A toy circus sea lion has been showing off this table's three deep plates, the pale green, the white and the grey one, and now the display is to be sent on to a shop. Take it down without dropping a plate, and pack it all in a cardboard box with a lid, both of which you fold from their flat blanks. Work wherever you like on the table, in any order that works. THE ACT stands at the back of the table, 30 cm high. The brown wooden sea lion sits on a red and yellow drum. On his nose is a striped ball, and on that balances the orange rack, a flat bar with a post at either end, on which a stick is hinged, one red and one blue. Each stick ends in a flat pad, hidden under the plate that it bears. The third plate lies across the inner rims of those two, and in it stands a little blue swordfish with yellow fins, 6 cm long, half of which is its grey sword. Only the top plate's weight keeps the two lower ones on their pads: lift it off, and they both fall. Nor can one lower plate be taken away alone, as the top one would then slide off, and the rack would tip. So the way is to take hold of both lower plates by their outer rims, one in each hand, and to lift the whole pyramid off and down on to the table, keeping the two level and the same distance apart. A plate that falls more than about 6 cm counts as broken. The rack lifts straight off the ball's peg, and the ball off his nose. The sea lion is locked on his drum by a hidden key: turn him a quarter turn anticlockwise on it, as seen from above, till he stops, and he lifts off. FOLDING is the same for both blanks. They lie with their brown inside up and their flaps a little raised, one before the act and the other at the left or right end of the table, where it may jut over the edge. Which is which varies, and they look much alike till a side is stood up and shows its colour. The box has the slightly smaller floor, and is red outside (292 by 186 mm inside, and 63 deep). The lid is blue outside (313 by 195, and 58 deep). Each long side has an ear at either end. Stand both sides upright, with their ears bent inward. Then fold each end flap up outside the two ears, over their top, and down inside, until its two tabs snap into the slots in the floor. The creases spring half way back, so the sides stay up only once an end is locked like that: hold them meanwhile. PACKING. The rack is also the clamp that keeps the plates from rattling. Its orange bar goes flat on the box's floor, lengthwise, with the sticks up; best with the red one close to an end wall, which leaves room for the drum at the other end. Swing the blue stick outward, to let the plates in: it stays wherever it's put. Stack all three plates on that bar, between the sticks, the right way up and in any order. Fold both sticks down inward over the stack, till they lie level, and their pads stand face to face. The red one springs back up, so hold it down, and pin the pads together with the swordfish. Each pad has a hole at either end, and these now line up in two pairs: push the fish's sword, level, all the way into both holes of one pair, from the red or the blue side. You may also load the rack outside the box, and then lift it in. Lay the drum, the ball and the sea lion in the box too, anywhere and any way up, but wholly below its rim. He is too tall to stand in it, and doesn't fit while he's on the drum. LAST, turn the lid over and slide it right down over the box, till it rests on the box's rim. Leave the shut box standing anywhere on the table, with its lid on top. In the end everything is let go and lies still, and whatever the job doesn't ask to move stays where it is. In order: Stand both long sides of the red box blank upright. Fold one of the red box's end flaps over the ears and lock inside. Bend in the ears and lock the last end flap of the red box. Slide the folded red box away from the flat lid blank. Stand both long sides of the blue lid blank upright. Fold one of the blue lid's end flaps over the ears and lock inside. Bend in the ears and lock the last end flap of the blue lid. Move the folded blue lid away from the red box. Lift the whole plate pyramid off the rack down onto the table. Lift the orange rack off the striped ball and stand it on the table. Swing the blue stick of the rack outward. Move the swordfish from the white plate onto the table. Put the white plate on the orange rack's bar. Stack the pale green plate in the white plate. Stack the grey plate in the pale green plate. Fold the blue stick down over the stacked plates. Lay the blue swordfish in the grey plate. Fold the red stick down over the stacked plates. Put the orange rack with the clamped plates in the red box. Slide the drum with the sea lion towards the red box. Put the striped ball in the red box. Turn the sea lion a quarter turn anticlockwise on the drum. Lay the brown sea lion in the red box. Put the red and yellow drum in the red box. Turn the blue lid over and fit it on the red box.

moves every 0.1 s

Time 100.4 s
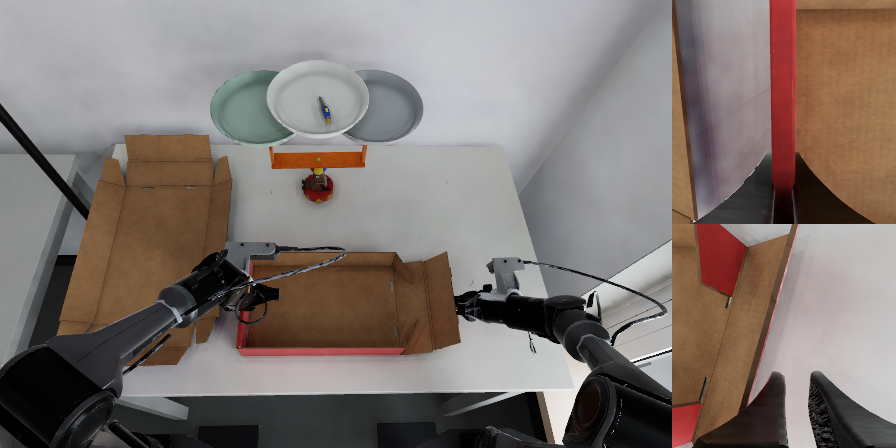C562 R560700316442575533582551527021 L459703317498599517600502501009

R468483490502493520524 L502510502
R465487490503493521516 L502510502
R461490489502494521519 L502510502
R459491489502494521512 L502510502
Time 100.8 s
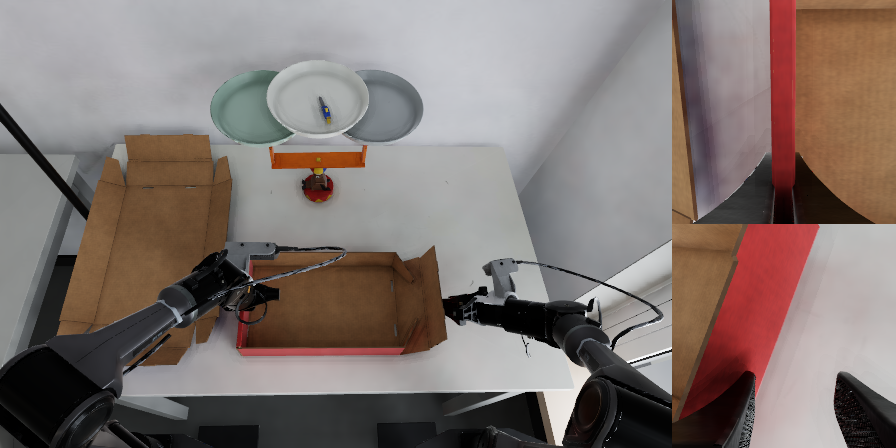C562 R555697315434568534575556534049 L459703317498599517600502501009

R458493490501495520510 L502510502
R457495491501494519505 L502510502
R458495492498496516500 L502510502
R459495493496497514500 L502510502
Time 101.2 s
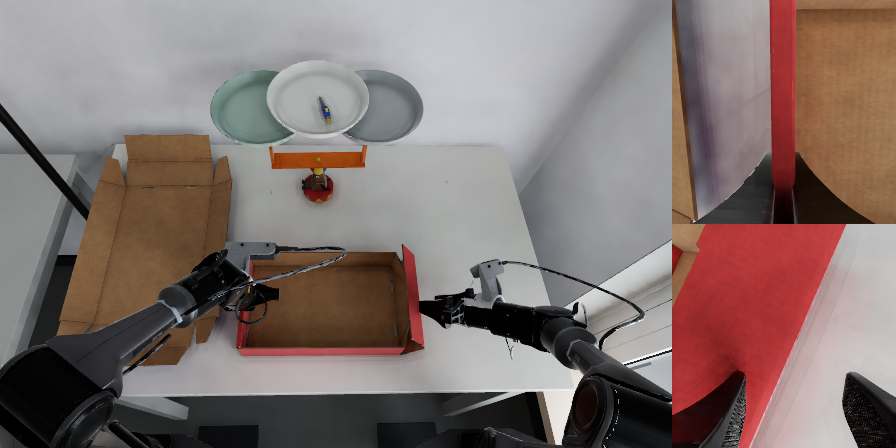C562 R547697315429562534571559539056 L459703317498599517600502501009

R461496493493500509500 L502510502
R464497494491503505500 L502510502
R467499495489506500500 L502510502
R470501497487509496500 L502510502
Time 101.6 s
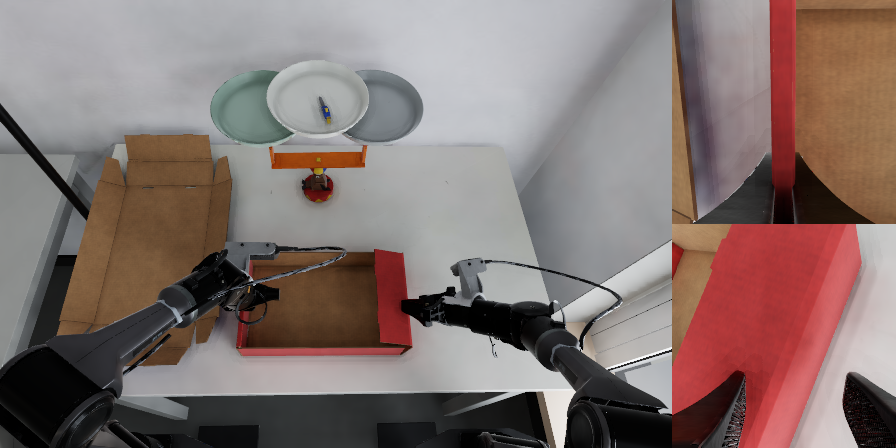C562 R540696314432566533573558536056 L459703317498599517600502501009

R472503500487510492500 L502510502
R475505501487510489500 L502510502
R478505503489510487495 L502510502
R482505504490511485495 L502510502
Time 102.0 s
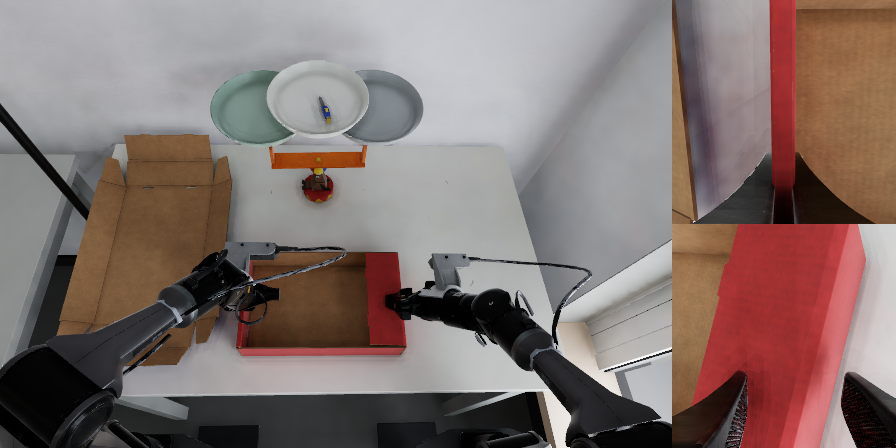C562 R533696316449580533586546522053 L459703317498599517600502501009

R487507503491510483500 L502510502
R491510502492511482500 L502510502
R495512501494510480500 L502510502
R497512501494510479500 L502510502
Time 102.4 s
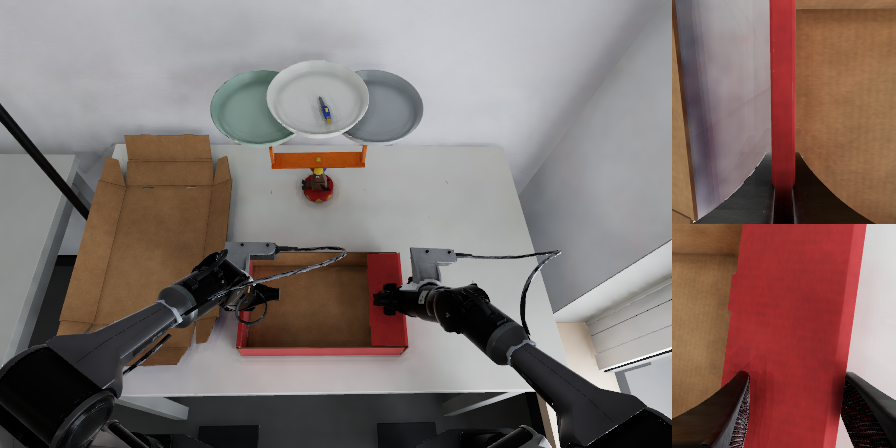C562 R531695317471590533596527511052 L459703317498599517600502501009

R500514501494509481495 L502510502
R502517500494508482495 L502510502
R503518500494506483500 L502510502
R504519500494505483500 L502510502
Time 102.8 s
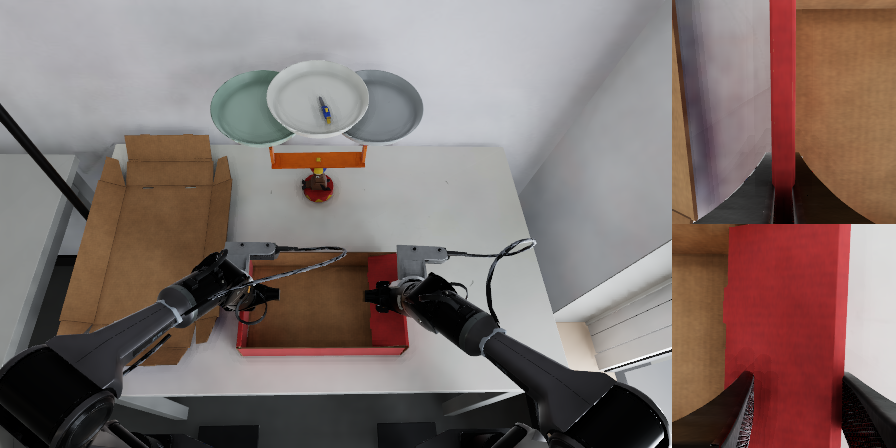C562 R531697318490594532600510502047 L459703317498599517600502501009

R504521498493503488494 L502510502
R504522497493501492494 L502510502
R504522495492500495490 L502510502
R505523495491500496492 L502510502
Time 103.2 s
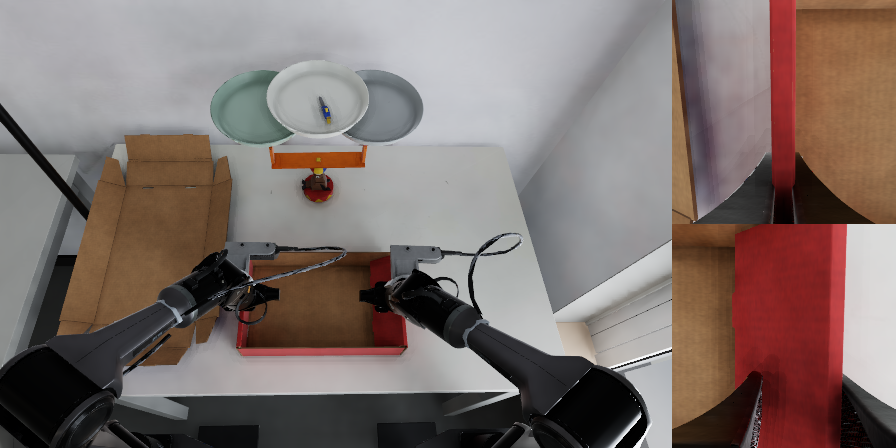C562 R532700318497596528600503500037 L459703317498599517600502501009

R506522494491500497487 L502510502
R507521494491499497491 L502510502
R506518494492499498495 L502510502
R506517493492499498490 L502510502
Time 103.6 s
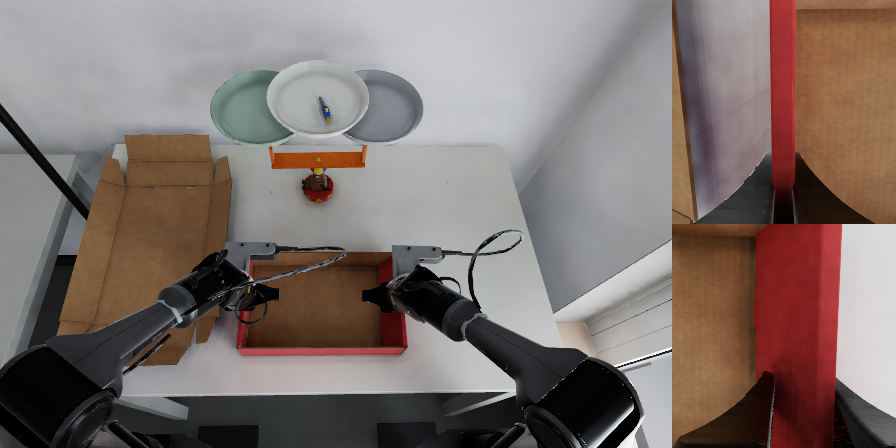C562 R533702318498597524600503500027 L459703317498599517600502501009

R507517492491500498491 L502510502
R509517492491500497486 L502510502
R508516492490500497490 L502510502
R507515492491500497486 L502510502
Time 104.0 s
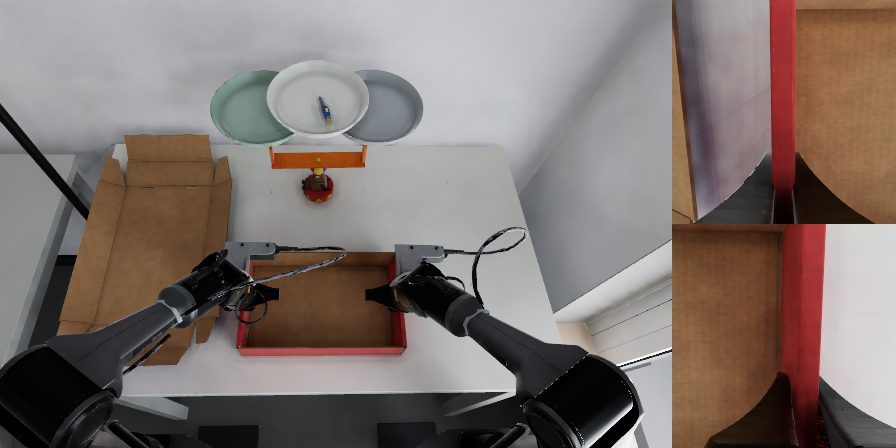C562 R535703318498598521600502501010 L459703317498599517600502501008

R505515492492500498488 L502510502
R503514492493501498492 L502510502
R503514492494501498492 L501510502
R503514492494501498492 L501510502
R503514492494502498492 L501510502
R503515492493502499492 L501510502
R503514491493502499492 L501510502
R503514492494501498492 L501510502
R503514492494501498492 L501510502
R503514491494502498492 L501510502
R503514491493502499492 L501510502
R503515491493502499492 L501510502
R503515491494502499492 L501510502
R503514491494501498492 L501510502
R503514492494502498492 L501510502
R503514492494502498492 L501510502
R503514491493502499492 L501510502
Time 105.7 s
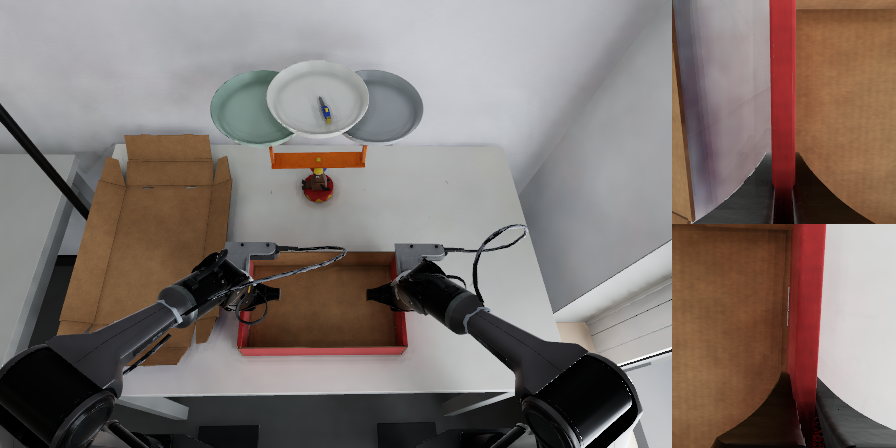C562 R535703318498598520600502502009 L459703317499599517600501501009

R503515491493502499492 L501510502500499499527
R503515491494502499492 L501510502500499499527
R503514491494501498492 L501509502500499499519
R503515491494501498492 L503503505
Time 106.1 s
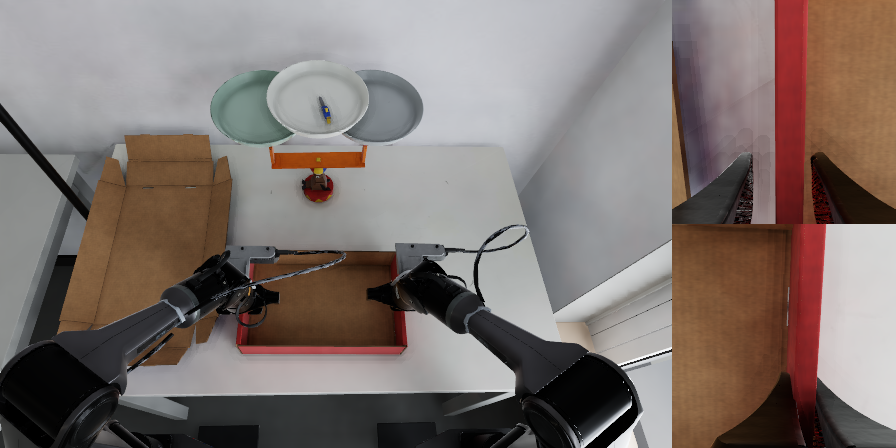C562 R535703318497598520600502501009 L458705316498599515600502501034

R503515491494501498492 L504501506502499497500
R503515491494501498492 L504501506502499497500
R503515491494501498492 L504501506502499497500
R503515491494501498492 L504489504502499498500
R503514491494501498492 L505476503502499498500
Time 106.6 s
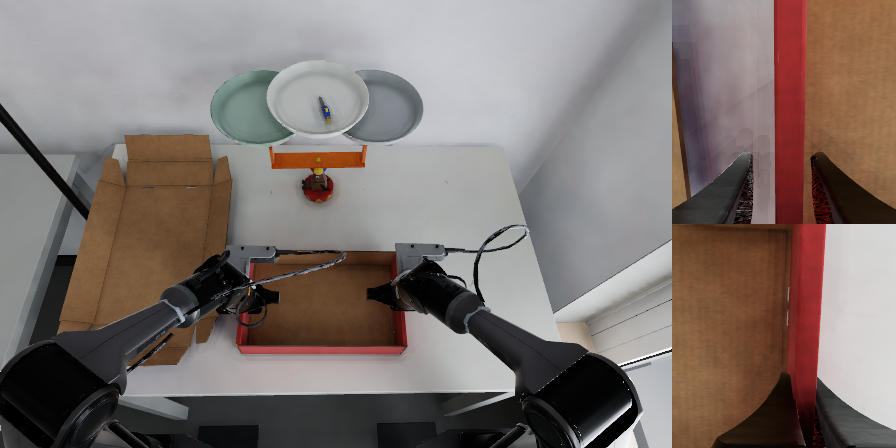C562 R535703318497598519600502501009 L458704316498599515600502501034

R503513492494501498492 L506465501501498498500
R503513492495500498492 L506459501502498497500
R514507486495506498492 L507456501501499497500
R526501479494512498492 L507454502501500497500
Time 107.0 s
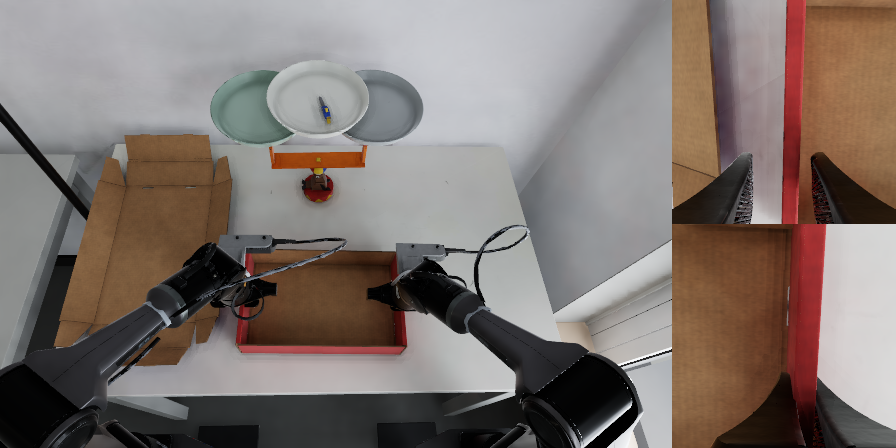C562 R536703318497598519600503499009 L458692316497599515600503502034

R533498475494515498492 L507457503501500497500
R539495474494519498492 L496469511503500505500
R540492476496522498492 L485480519504499512500
R539493480498524499492 L478484526506499517500
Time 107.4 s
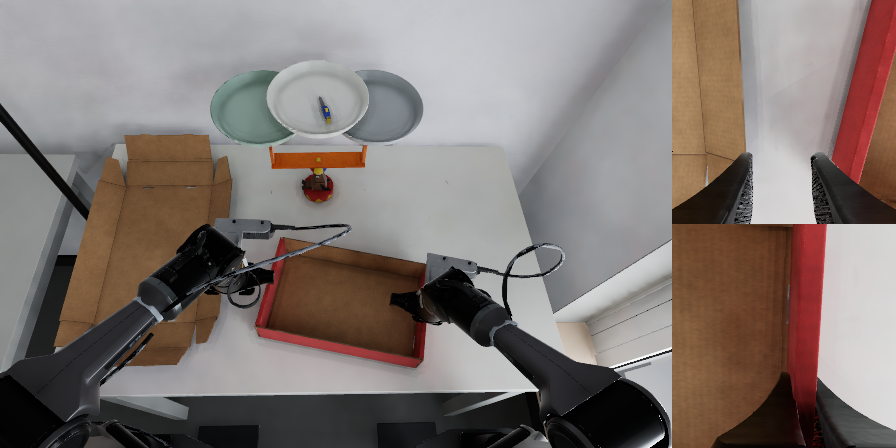C562 R548702310502599514597501478009 L456682318490598517599510501034

R538496484499524500492 L475486530507499520500
R535497489500523500492 L477488532508500521500
R534498491500523499492 L478489533509501521500
R531499493499523499492 L481493534510502520500
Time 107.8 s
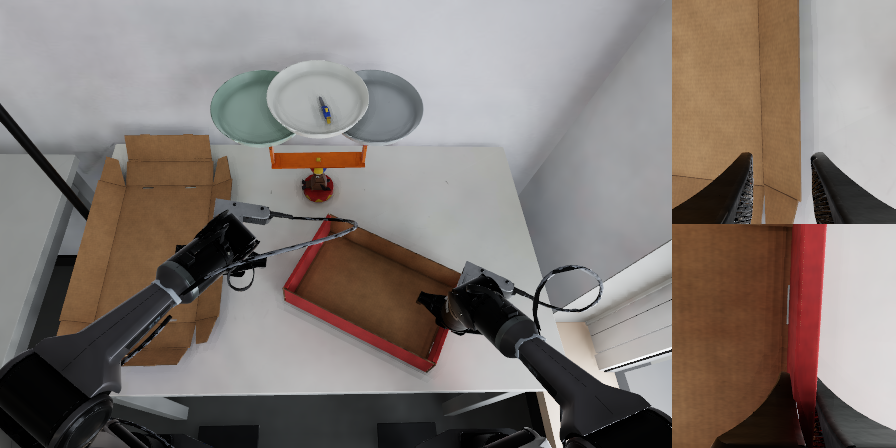C562 R559701307505599513588502452009 L448679327468592524595532501034

R531499495499523499492 L482495536512502520500
R529499499499523499492 L484502536513503520500
R527499502499523498492 L486506536514504520500
R525499505499523498492 L491511538515506519500
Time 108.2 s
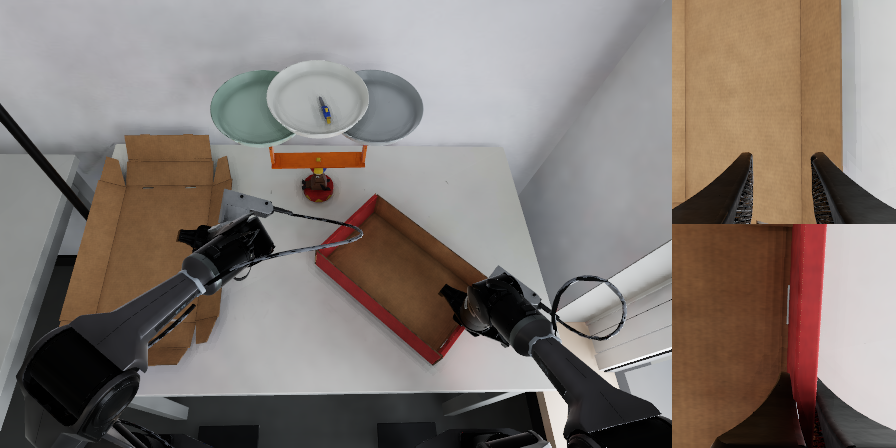C562 R567701307508599511572502431009 L443681337451580534586552502034

R524499508499523499492 L494516539515508519500
R523499511499523499492 L498519539515510518500
R522499513499523499492 L501520538516511518500
R520499515499523498492 L501518527512508512500
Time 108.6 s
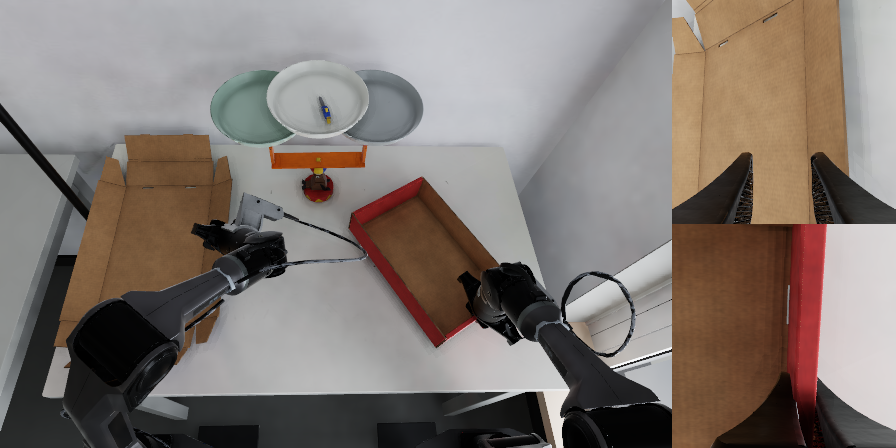C562 R573701311510599509551503414009 L443691348441565549575567501034

R520498517498523498492 L500515516508504507500
R520498520498523499492 L499512508505502503500
R519497522498523499492 L498511505504500502500
R518498525499523499492 L497505504504500502500
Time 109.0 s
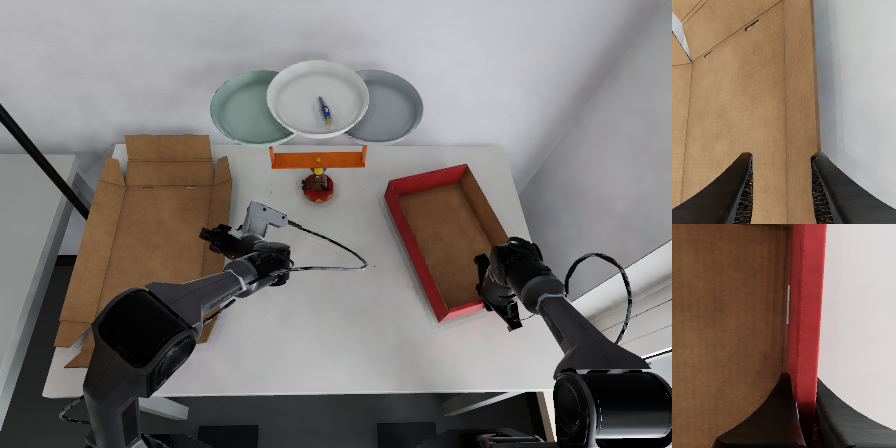C562 R579701318512599506527502404009 L443698350441562551573568501034

R517499526499523499492 L497498503504500503500
R512499518499516499492 L497492503504500503500
R510502514498513499492 L497490503504500503500
R509504513498511499492 L496490503504500503500
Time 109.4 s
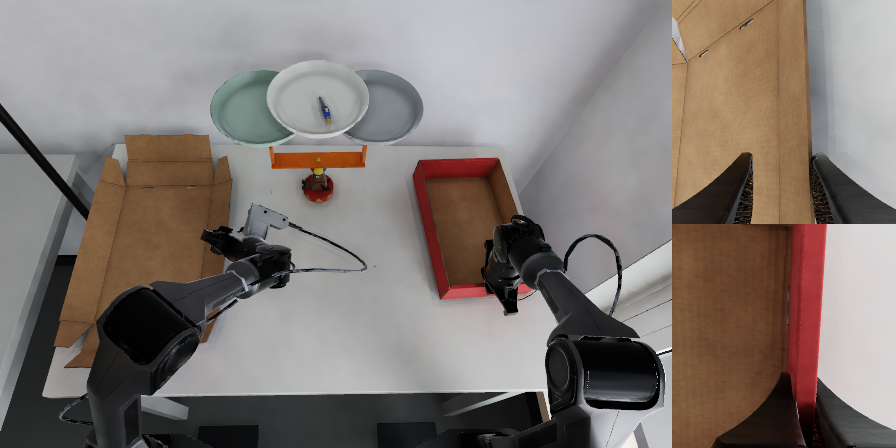C562 R582702325512599503510502401009 L443699350441562552573568501034

R509505513499510499492 L496490503503500503500
R508506511499509499492 L496490503503500503500
R507507508498507499492 L496490503503500503500
R506507505497504499492 L496490503503500503500
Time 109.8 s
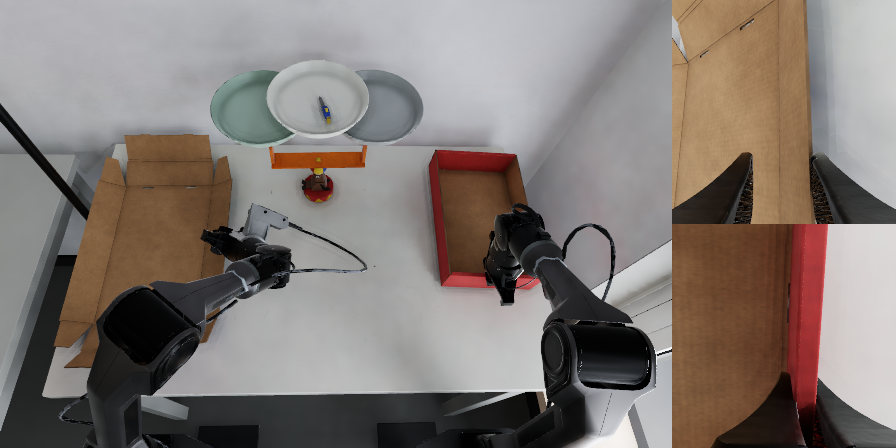C562 R584703330513599503498503400009 L443699350441562552573568501034

R506508503497503499492 L496490503503500503500
R506508503497503499492 L496490503503500503500
R506508504498504499492 L496491502503499502500
R506509504498504499492 L496493501502499502500
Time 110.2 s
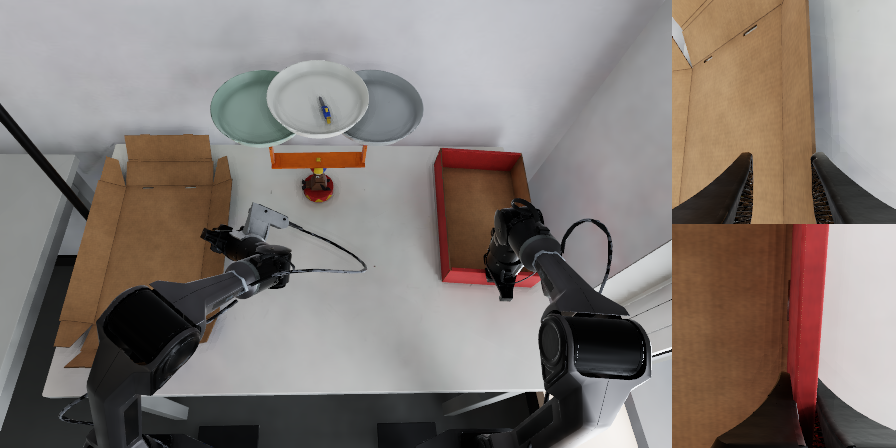C562 R584703332513599502494503400009 L443698351441561554572569501034

R505509503498504499492 L497494500
R504509501498502499492 L497495500
R504508499 L497495500
R503508499 L497495500
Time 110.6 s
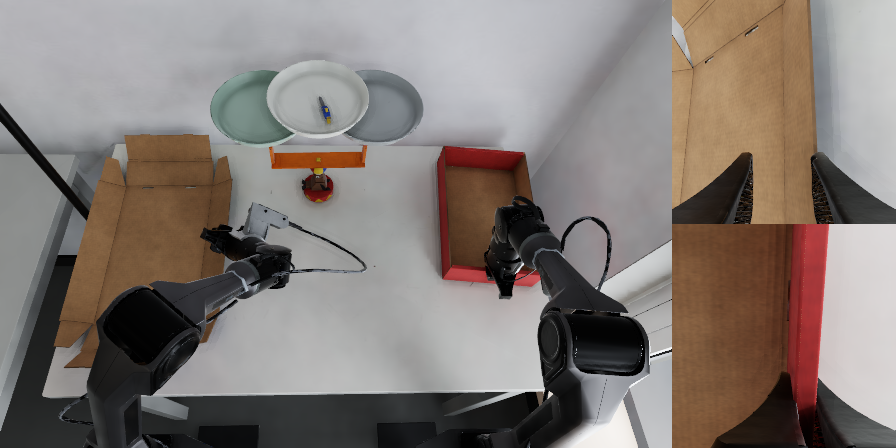C562 R585703333513599502493503400009 L443698351441560554572569501034

R503508499 L497495500
R503508499 L497495500
R503509499 L498496500
R503508499 L499496500
R503508499 L499497500
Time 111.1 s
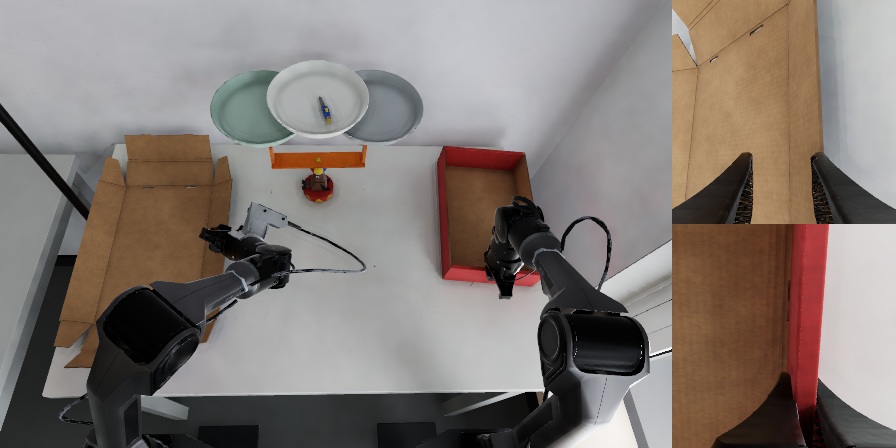C562 R585703333513599502493503400009 L442697350440559553571570502034

R503509499 L500498500
R503508499
R503508499
R504509499
R503508499
R503508499
R505508503498501499527 L505501502
R506507507498501499527 L511503504
R504493507498501499519 L511503504
R501472506 L508504503
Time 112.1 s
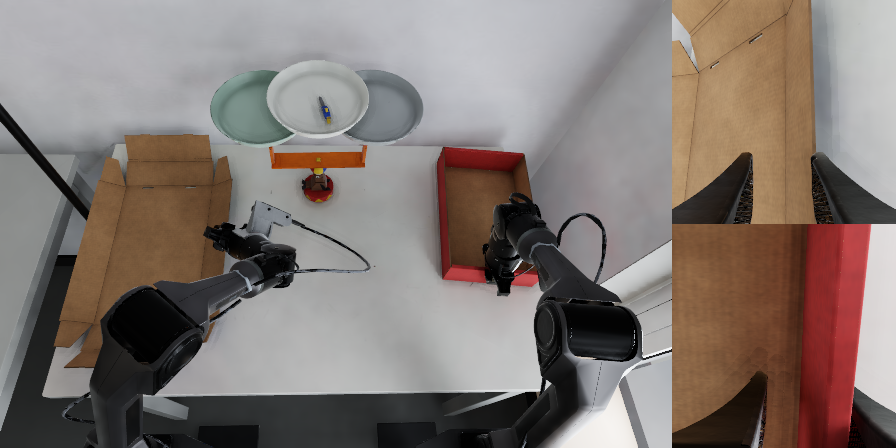C562 R586706335513599501492502400034 L444697351440559554571570503034

R498460502 L505504501
R496455499 L504504501
R496449499504498499500 L498509500
R497446499509497499500 L492515500
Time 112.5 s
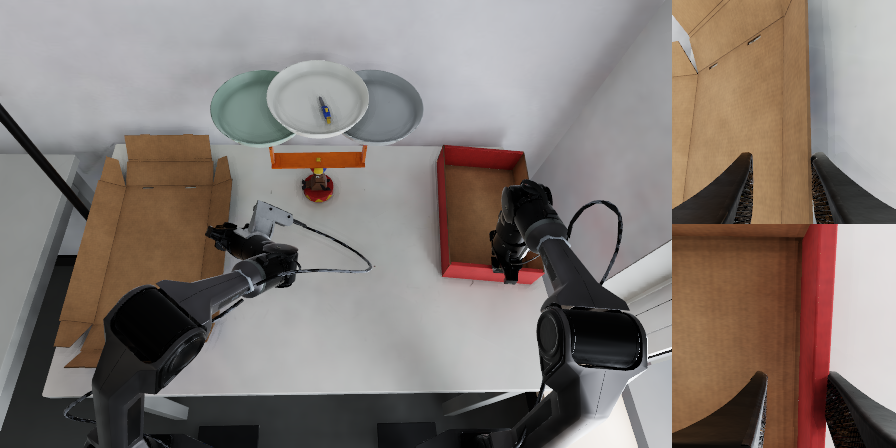C562 R586696337513599501490502401034 L445697352440558555571570503034

R497451498511496499500 L489517500
R483467494508493504540 L486521500
R468481490504489508540 L484523500
R468490489501489508540 L487520500
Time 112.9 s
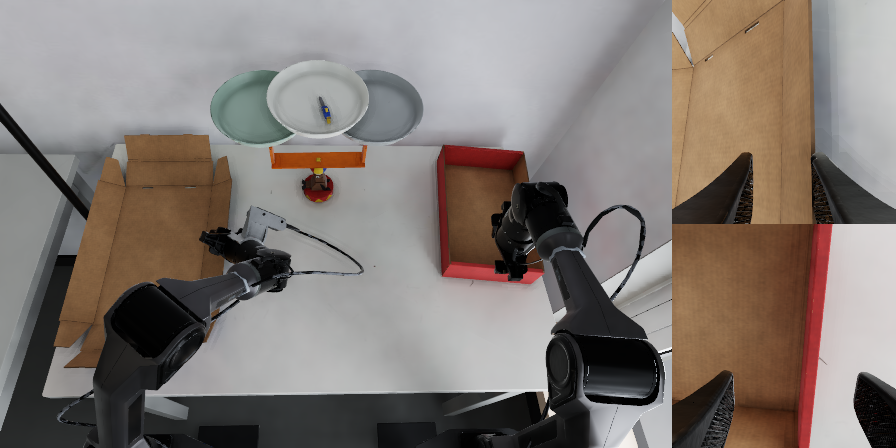C562 R580685337507599511495512401075 L441702351440558555571570504034

R463493489500488510525 L492515500499501499466
R460492489500488512513 L496510500499501499466
R465492490501490510500 L498507500498500499480
R462493488500489511500 L497506499
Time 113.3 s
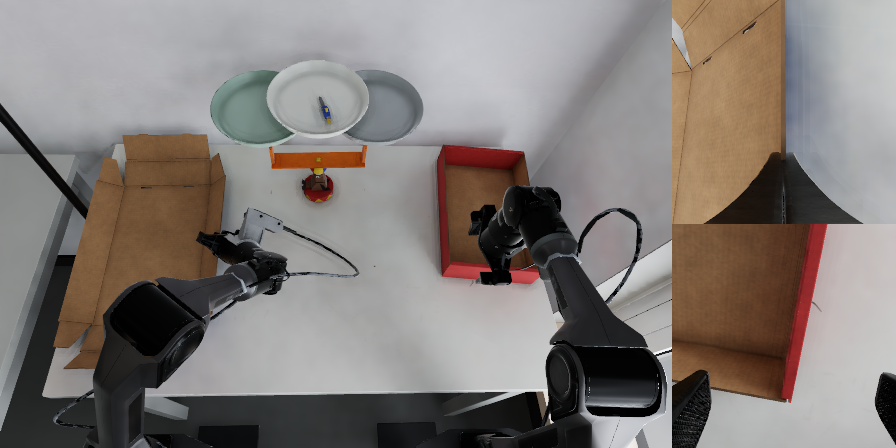C562 R570685334494599512504512401093 L440702351440557556570571503002

R459493487500488512500 L499510498498499498500
R464493489500489511500 L499509498498499498500
R461494487500489513500 L499509498498499498500
R457495485499488514500 L499509498498499498498
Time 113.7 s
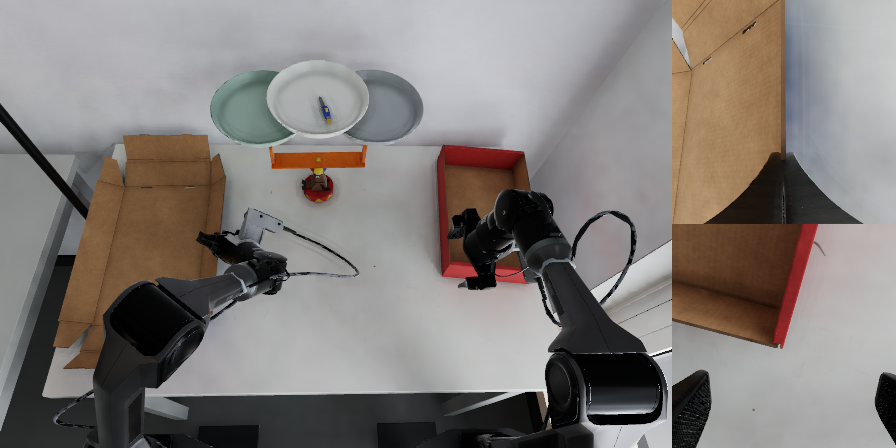C562 R559684331482598510513512402093 L440702351440557556570571502002

R463495486499490512500 L499509498498499498498
R460497486499489513500 L499509498498499498498
R457499484498488515500 L499509498498499498498
R463498486498490513500 L499508499498499498498
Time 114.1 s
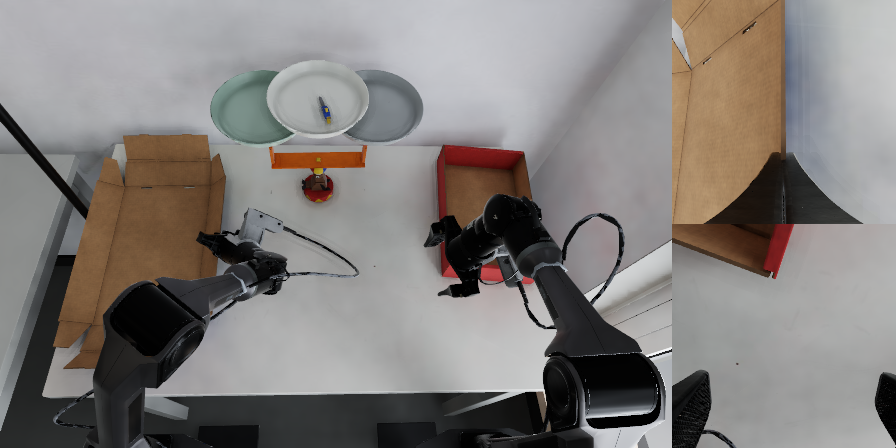C562 R550685328470595506521512403093 L440702351440557556570571502002

R460499486498490514500 L498503499
R457500485498489516500 L497497499
R464500487498491513500 L497498499
R470500490498493511500 L502494497499498493498
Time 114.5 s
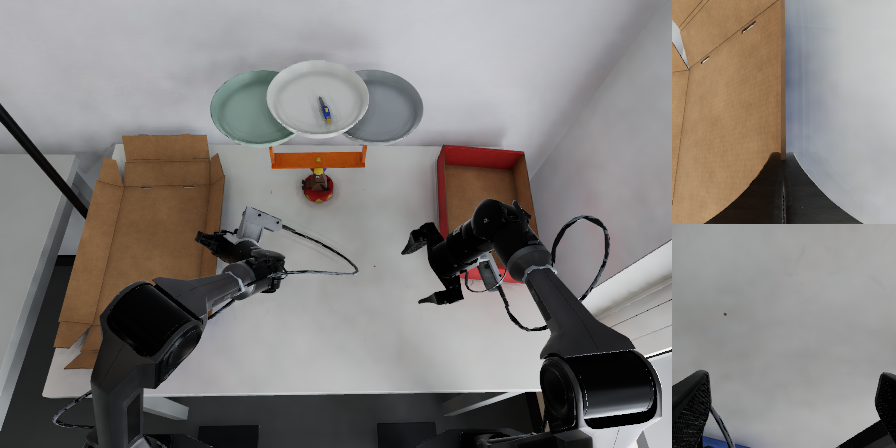C562 R539685324457590500529514405093 L439702352441559555572569503002

R474500492499494510500 L506490495499497487498
R480499493499495508500 L509488495499497483498
R485498494499497506500 L511488495500497481498
R489498495498498505500 L512491496501497481498
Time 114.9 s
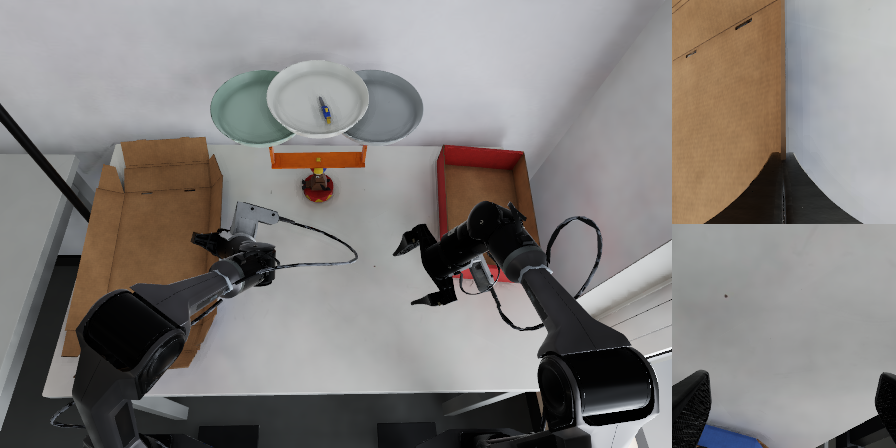C562 R536686324453588499532516407093 L441699350449568553583556507002

R490498495498499504500 L513494496501498481498
R490497495498499504500 L514496496501498480498
R491497495498499504500 L515497496502498480498
R491497495498499504500 L525499492502495484498
